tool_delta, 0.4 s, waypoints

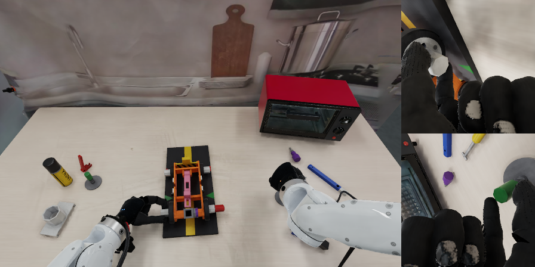R 267 639 343, 26 97 1, 3 1 -100, 25, tips -5 -136 193, 2 -173 187, -4 -127 90, 6 -125 86, 10 -127 69. L -124 654 278, 87 48 -2, -12 25 96, 17, tips -18 144 188, -17 165 178, -11 134 94, -1 132 79, 10 126 67. Camera 699, -1 73 68, 100 2 0

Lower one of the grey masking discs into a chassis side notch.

R500500513500500500504t500500500i500500500m500500500l500500500 L500500500500500500483t500500500i500500500m500500500
